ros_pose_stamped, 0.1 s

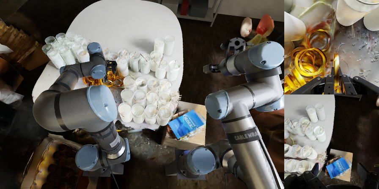R 370 -332 429, 49 1 -87, 0 -100 -1, 88. L 519 274 116, 0 0 -100, -99 -11 0, 12. Camera -88 -9 1011, 49 3 -87, 3 -100 -2
right_pose: {position: {x: 0.3699, y: -0.3324, z: 0.4294}, orientation: {x: -0.967, y: 0.003, z: -0.255, w: 0.006}}
right_gripper: {position: 0.0876}
left_pose: {position: {x: 0.5192, y: 0.2742, z: 0.1162}, orientation: {x: 0.745, y: -0.667, z: 0.000, w: 0.000}}
left_gripper: {position: 0.0118}

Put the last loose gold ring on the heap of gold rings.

left_pose: {position: {x: 0.5227, y: 0.2765, z: 0.1050}, orientation: {x: 0.745, y: -0.667, z: 0.000, w: 0.001}}
left_gripper: {position: 0.0000}
